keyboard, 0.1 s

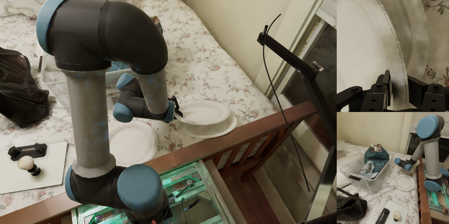R 43 793 567, 77 63 -12, -61 66 -44, 9. Camera 881, 0 80 59, 100 0 0

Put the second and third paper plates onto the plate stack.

> x8
